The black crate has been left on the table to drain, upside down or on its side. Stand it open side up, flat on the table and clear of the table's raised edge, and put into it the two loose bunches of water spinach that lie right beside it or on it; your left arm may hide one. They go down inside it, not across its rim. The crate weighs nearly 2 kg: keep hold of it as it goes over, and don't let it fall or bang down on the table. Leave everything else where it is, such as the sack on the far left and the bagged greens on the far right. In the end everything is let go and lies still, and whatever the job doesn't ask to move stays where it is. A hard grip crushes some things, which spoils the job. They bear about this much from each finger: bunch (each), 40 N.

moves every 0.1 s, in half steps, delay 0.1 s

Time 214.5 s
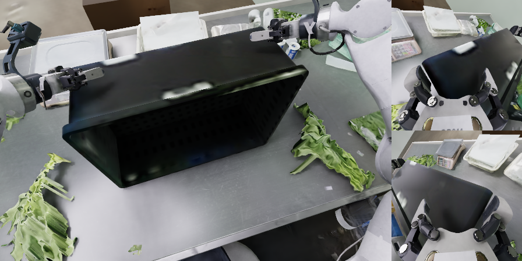C562 R542601379420546539557538572125e605595281 L434601345542547577589461475124e409588220

R482506505 L512508510
R483510501 L513512506
R496506501498498501514 L502510499500504500514
R508502502 L492506493
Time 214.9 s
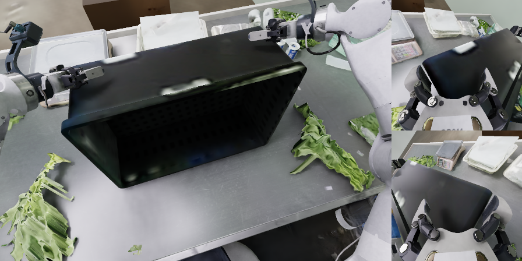C562 R542602381420545539557539573125e602596282 L433602347543546578589462474123e409590221

R530484497 L476488476497502497500
R550466492498500499500 L459468463495498496500
R547460483e507486492 L466460460
R531468482 L485470466
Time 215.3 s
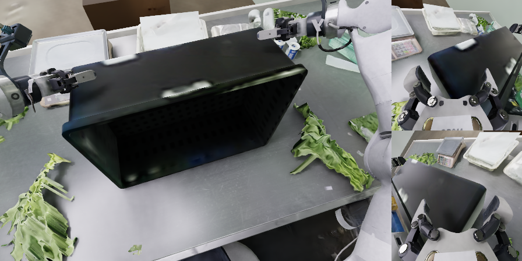C562 R548600380419546537556540573126e601596283 L429600342544547576588460474125e407590219

R523482480 L497484470
R518486482 L497488474
R515488486 L496488480
R512490489 L498490485
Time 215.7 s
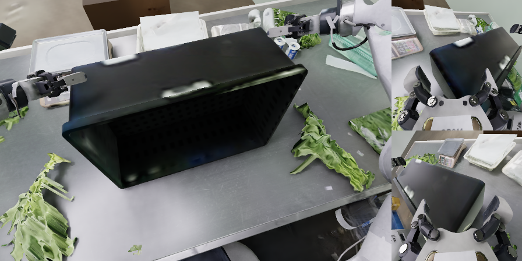C562 R551596376419546537556540573126e606594280 L428596336544547576588460474125e405589214

R511492491 L498492487
R511492491 L498494487
R511492493 L496494486
R511492493 L498492487
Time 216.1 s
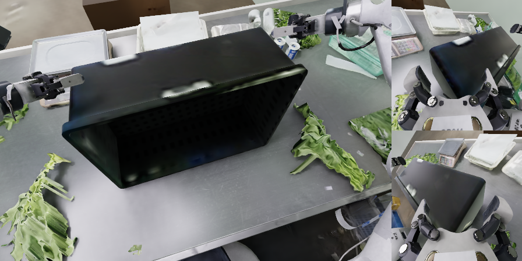C562 R553594374419546537556539573126e609593278 L428595334544547576588460474125e404589212

R508494494 L497494491
R507498496 L497496495
R504500499
hold
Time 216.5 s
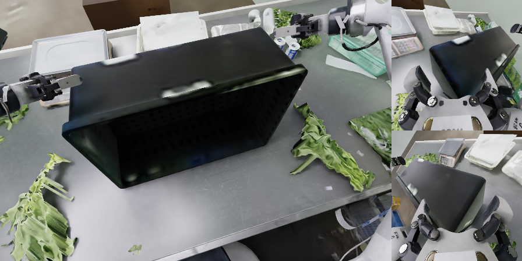C562 R554594373419546537556539573126e612593276 L428594333544547576588460474125e403589209

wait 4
R514504475 L506506475
R523508451 L509510448501500502500
R530508434502500501500 L512512433
R524510428 L517512430504502501500
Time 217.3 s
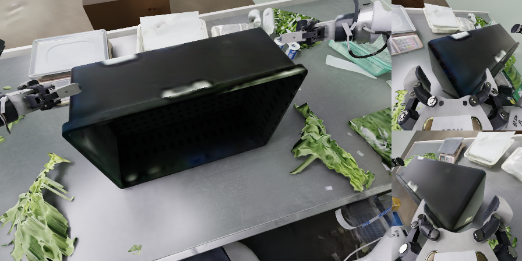C562 R559595366420546538557539572126e621595270 L429595324544547577588461474125e400591202

R524510428504500501500 L516514432
R525510430 L515516431503500503500
R526510428506498502500 L515514431
R524510434 L515514436503500503500
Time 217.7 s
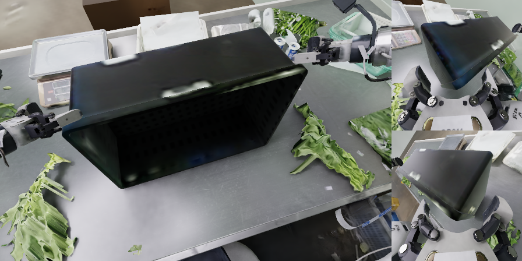C562 R565598353420545540558538573126e635602259 L431598310543546578589462473125e396596189

R521520444513500504495 L511522445511500503496e487548440
R521530452522500504495 L506532452521500506500e491556433
R516542469527500508489 L501548469527500508489
R507546485534500512492 L499556483533500510491
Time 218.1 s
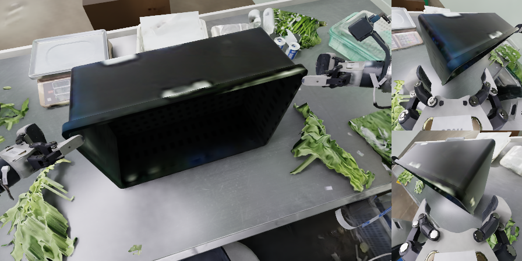C562 R569603345420538546558531576121e644615252 L432602302541538583590469470121e395604178

R504552493536498511488 L497564491533500510487
R505554491534498510492 L495566490531500509491
R502558494530500511487 L496568493527498508488
R501562496528500511491 L497570495525498508492
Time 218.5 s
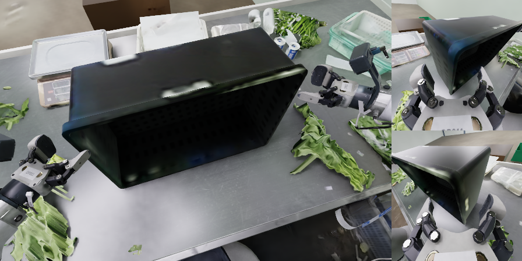C562 R572613345418517555557513581106e648635244 L430613301537517591593487465105e396612167

R494568500521500506488 L503576503519498506488
R490572505513502504492 L503580509511496503491
R485574508510504503488 L504582514508494502488
R483572507507504504491 L506578514506494502492
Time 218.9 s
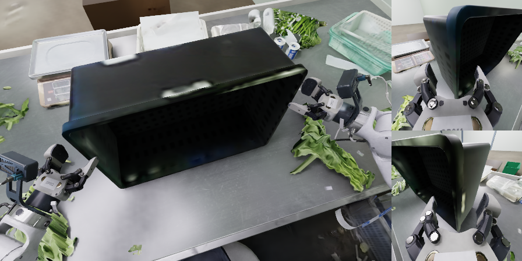C562 R571624346419507558558504581093e647645239 L430624302534507594594495466092e396613165

R487550502503502503495 L508558509502498501495
R491542503502502501492e494522494 L506548508501498502492
R492538506504502501493 L501540511503496503492
R491536503503502503495 L502544509502498501495
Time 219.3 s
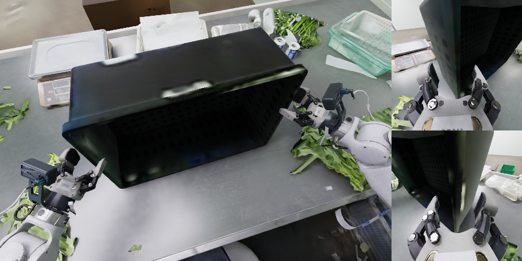C562 R569635348420503560560501580081e646649237 L431635305531504595595498469080e395613170

R493530502504502501500 L500536506502498501500
R495518503 L498526506
R496516501502500501495 L501520504502498501495
R497516503502502501495 L501518504502498501495
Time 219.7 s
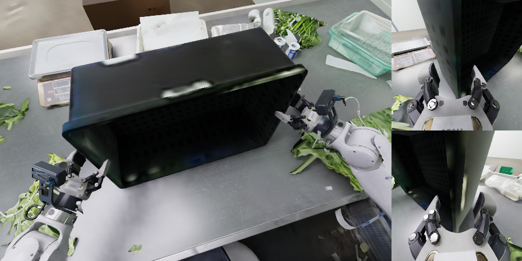C562 R568639348421501561561500579080e646651236 L431639306530502595595499470079e394613173

R497516503 L501522502
R496514501 L499518504501500502500
R498512501502500501500 L499518504
R498512501 L499518504
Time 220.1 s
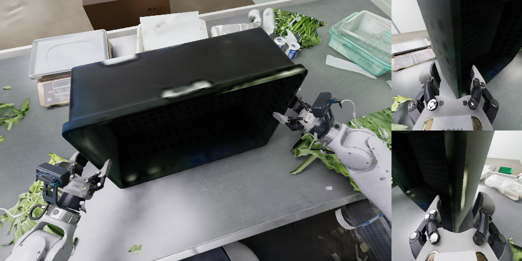C562 R567642349422500562562499578076e646651236 L431642306529501596596500471075e394613175

R498514501 L499516502500498500500
R498508501500502500460 L499510502500498500460
R500502500500502500460 L502508501500500500460
R499498498500500500460 L502504501500500500460
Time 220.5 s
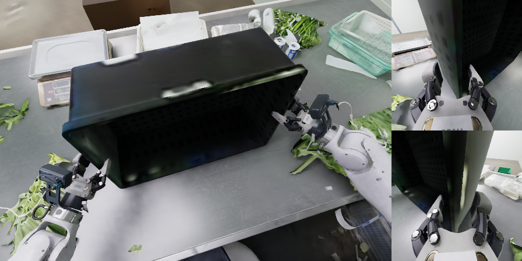C562 R567644349422500563563499578055e646652236 L431644307529501596596500471054e394613176

R500500500500498500460 L500504500500500500460
R498500499500498500466 L500504500500500500467
R501500502500502500480 L496504501499500502479
R502500501500502500480 L496504501499500502479
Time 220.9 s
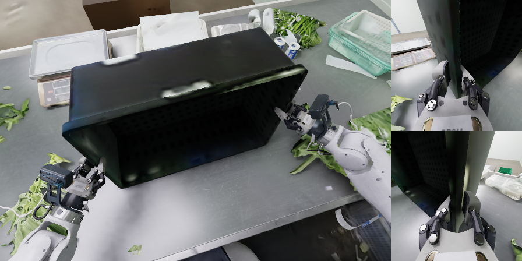C562 R567644349422500562562499578021e646652236 L431644307529500596596500471021e394613176

R502500501502500501480 L496504501499498502479
L498502501
L498502499
L498504499
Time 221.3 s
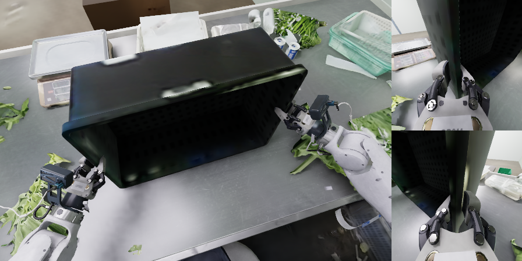C562 R567644349422499562562499578021e646652236 L431644307529500596596501471021e394613176

L498504499
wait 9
R501488502496500499490 L498490501494500498490
R501476504490500497490 L497478503490500497490
R501458502487502494490 L498460501487500494490
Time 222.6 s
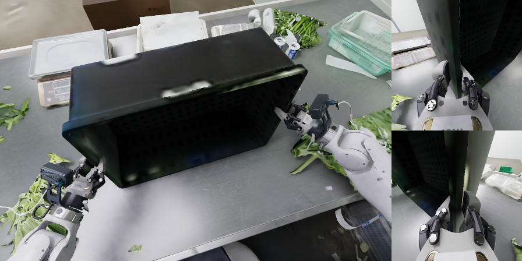C562 R566643349421504562562502579020e646650237 L431644307529505596596499471021e394612175

R504442501485502495490 L499444498485500493490
R508434488479500494490 L503434484478500491490
R511428478473500492490 L508426475474500490490
R513426471471502491490 L509424469472500489490
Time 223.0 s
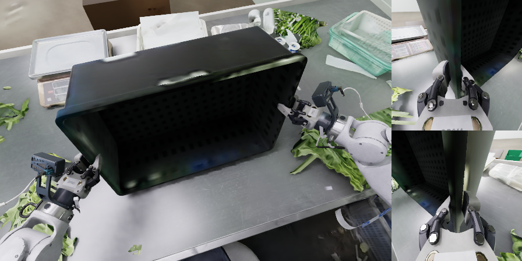C562 R567637347422518560562512578020e647645239 L432638305529520594596489473020e395612171

R514426469471502491490 L510424467472500489490
R514438469471502491490 L510436467474500490490
R515450471471502491490 L511446470474500490490
R514464473471502491490 L510460474474500490490
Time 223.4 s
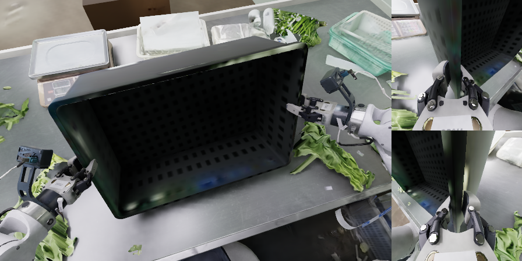C562 R570629338425542551564528571020e648637244 L434630296532545584594472479020e395611168

R512474474469502491490 L507468477472500489490
R510480480469500491490 L506474481472500489490
R509486484469500491490 L505480485472500489490
R506494494469502491490 L501488496469500491490
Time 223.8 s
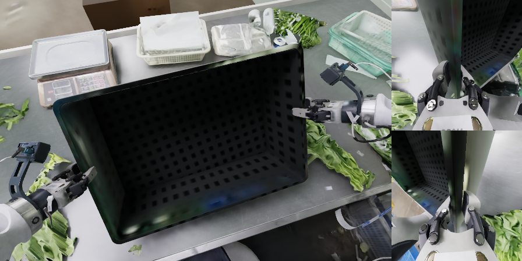C562 R571629333429558539567539564020e647627247 L436630290536560572591461487020e395609172

R503502503467502490490 L498492506469500491490
R500508515466502490490 L495498515470498489490
R498514520466502490490 L493502523470498489490
R495524532464502489490 L488512534468498488490e503484578
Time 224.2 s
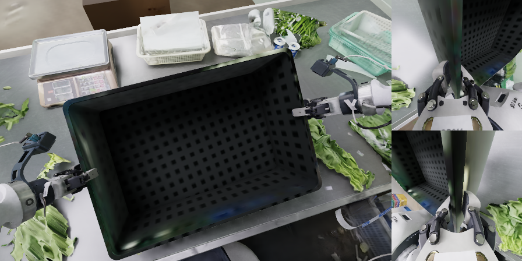C562 R571631333435573521571549551020e641612255 L436633290542575551587451500020e395603184

R492528539464500489490 L485518542468500488490e507488588
R492532541467502490490e431432556 L486520546474498490490
R492536539471502491490e431448554 L487522544478498491490
R497540530480502492490 L490528534483500493490
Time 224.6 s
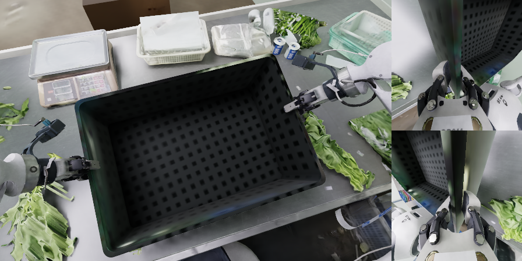C562 R569637339439580504574554540020e632601264 L434638296546581535584447511019e396600197

R499542525487502494490 L491530529489500495490
R499536518492502498490 L494524521495500496490
R500530515494500498490 L495520517497498497490
R501524511e485492508 L496514513
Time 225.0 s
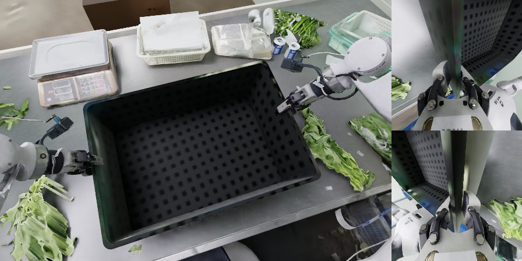C562 R568645343443582496576555534020e624598270 L433646300549583527583446516019e398601206

R502520509e491490502 L497514510
R502518507 L497518510
R502522507 L498522508
R503526505 L497526503
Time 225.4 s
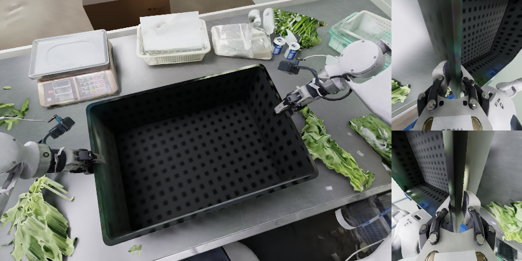C562 R568648344442582496576555533021e622598272 L433648302549582528582445517020e398601207

R503526503 L498526501
R503518503e496492499 L499518502
R503516503e494490498 L499516502
R505514504 L499516502e502492501
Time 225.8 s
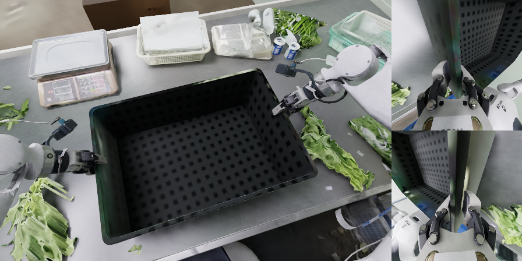C562 R568652345442582495576556533023e622598272 L432652302549582528582445517022e398602207

R505514504 L499516504e502492501
R503512503 L498514501
R503512503 L498514499
R503514503 L498516501
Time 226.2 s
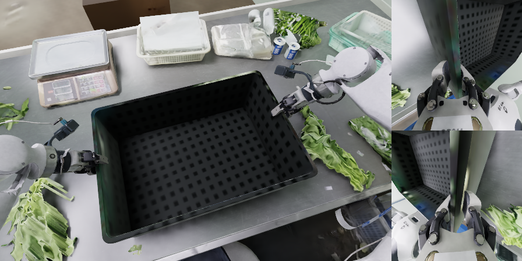C562 R568654345442582496576555533023e621597273 L432653303550582528582445517023e398602208

R503512503e494490498 L498516499
R504508501e494488498 L498512499
R506510502 L498512499
R504508501 L498512499
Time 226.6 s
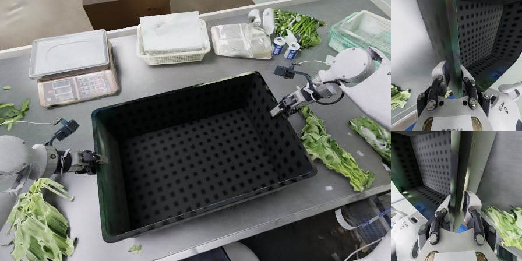C562 R567654346442581496576556534024e620596273 L432654303550582528582445516023e398602208

R504508501 L498512499
R504508501 L498512499
R504508501 L498512499
R504508501 L498512499
R504508501 L498512499
R504508501 L498512499
R504508501 L498512499
R504508501 L498512499
R504508501 L498512499
R504508501 L498512499
R504508501500502500540 L498512499502502501540
R504508501500502500540 L498512499502502501540
R505508497500500500540 L501508498500500500540
R499502498500498500522 L506498500500502500521
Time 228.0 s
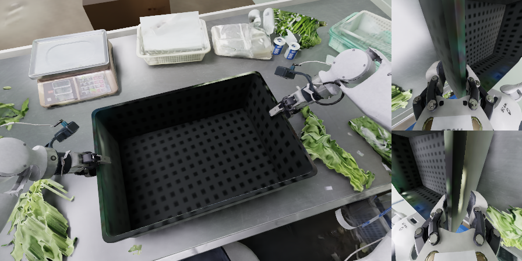C562 R568656346443582496576555533062e620596273 L431656303549583528582446517062e398602208

R498500499500500500508 L508496502500502500508
L506496502
hold
hold
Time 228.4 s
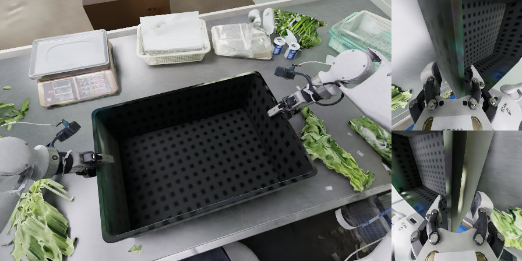C562 R568656346443582496576555534069e620596272 L432656303549583528582446516069e398602208

hold
R509476497504500501519 L494476494506500502519
R518454495510500503519 L488452486510500503519
R533436493515500505537 L475436478513500504537
R543432488516498503527 L468432474515500507527
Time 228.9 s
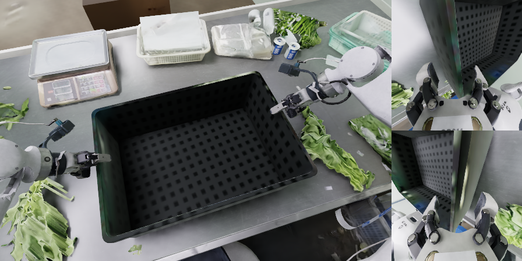C562 R571648345442581501576554537095e624595268 L430648301548582532583446513096e397601203

R556452481517496499530 L454454472513498512529
R564476475520496496517 L447476469510498516516
R546494480511498497509e529494459 L463494476503500509509
R542506479509496497500e524494463 L462512480501500511500
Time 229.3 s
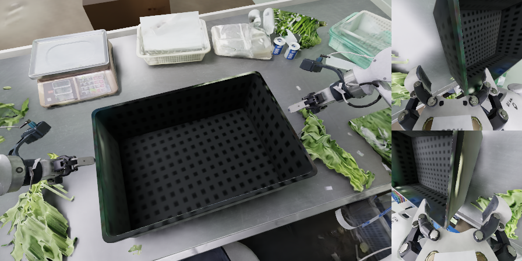C562 R582642341442581508575549544125e632595260 L420642295541583538587452510124e396601195

R558524476512494489500 L452526479500498515500
R565530472514494490500 L442532472499496516500
R537516482507496496500 L466520481501500511500
R535516481507496496500e518502468 L468522482502500509500
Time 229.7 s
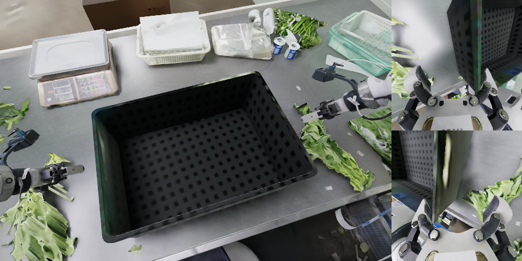C562 R592646338448585512577540549125e637597253 L412646292533586539591460511124e395602190

R551526478511494491500e523504459 L456528480500498513500
R565532472512494489500 L443534474499496516500
R539520481507496496500 L465524483499498510500
R537518480509496497500 L465522483499500510500
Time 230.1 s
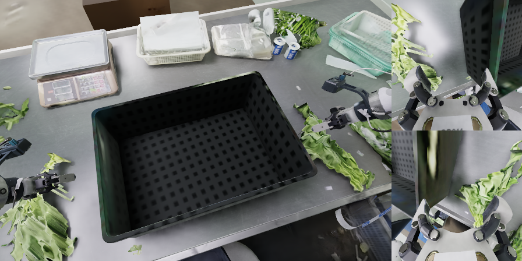C562 R602651333452586517577532555125e642599245 L402651288524589540594469512124e394604186

R551524476513494491500e514496454 L452528479500500515500
R557530471513494491500e509484448 L443534474500496515500
R544520478507498492500 L464524481500498508500
R542522479506498494500 L466526481499498510500
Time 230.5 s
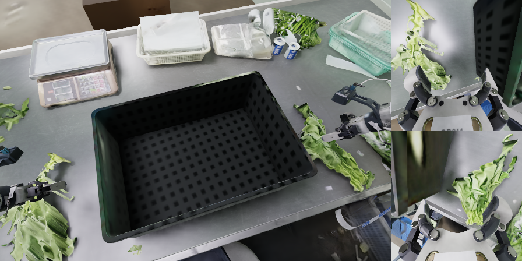C562 R611656329456587522577524559125e645599238 L394655284516590540596477513124e394605182

R553526476511494491500 L454530480500498515500
R563532471512494489500e504490453 L445536473499498516500
R542520479508498494500e501490469 L464526481499498510500
R542520479506498494500 L468524482500498508500
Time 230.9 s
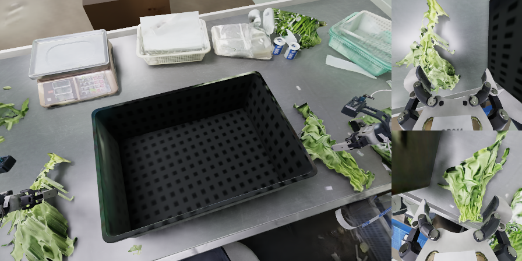C562 R621660325461588527576515563125e646599230 L385660280507591541598487514124e394607178

R546524480509494492500 L462526482500500513500
R546524478509496492500 L460528480501498511500
R535518481506498494500 L470522482500500508500
R521510487 L481516488
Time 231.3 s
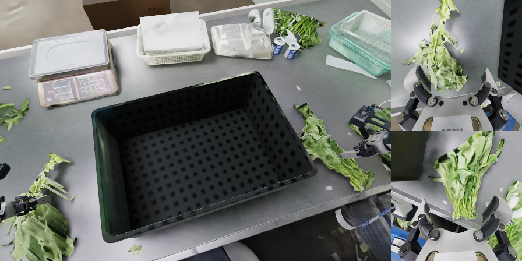C562 R630665321465588531575506566125e646598224 L377665277499591541599494515124e394609175

R517510491503498497500 L484512491499498504500
R519510491505496497500e507514485 L481512492500498506500
R517510491e507516485 L481512492
R510506495502498499500 L490512493499500504500
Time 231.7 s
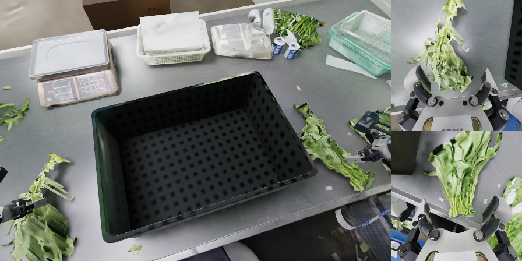C562 R634667320466588533574503567125e647599221 L374666276496591542599498515124e394610174

R510506495 L488510492
R510506495502498499500 L490510493
R512506495 L489510495499500502500
R510506495503500497500 L487508494499498504500
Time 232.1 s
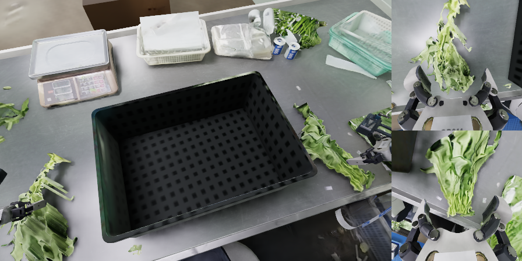C562 R636668319467588534574502568125e647600220 L372668275494591541599499515124e394610173

R509504497 L491508495
R505502497e504512495 L497506497
Re505512497 L499504498
hold
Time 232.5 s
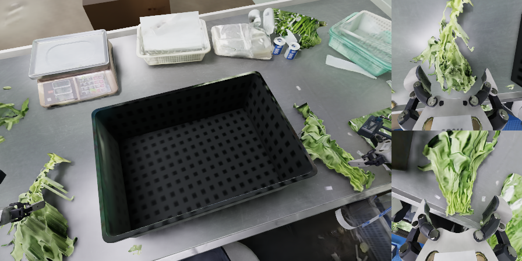C562 R637668318468588535574500567125e647601219 L371668274493591541599500516124e394610173

hold
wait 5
R496524507 L495524511
R490548512 L489548522
R483564514 L487566523
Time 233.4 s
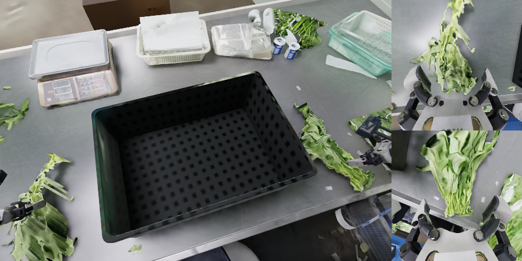C562 R637673320469588535574499567125e648604220 L370673277493591542599501516124e394610175

R483568516 L486570525
R486552512 L488554517
R489546509 L492548512
R493544510 L493546515
